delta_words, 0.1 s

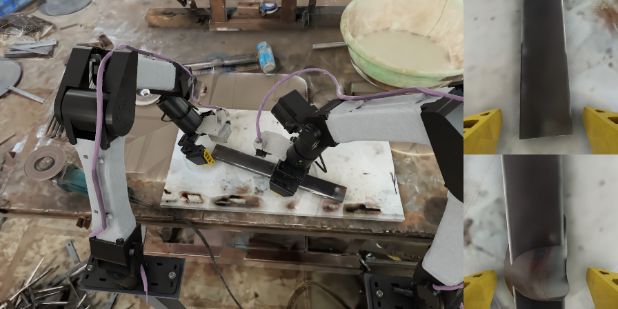R 82 671 413, -27 95 15, 43 -2 90, 78. L -82 671 490, 55 80 -24, -42 1 -91, 69. Camera 703, -5 82 58, 100 7 0

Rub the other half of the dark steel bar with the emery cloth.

R left 7 up 7 away 3 tipleft 2 open 1 L right 2 near 3 tipnear 1 open 1
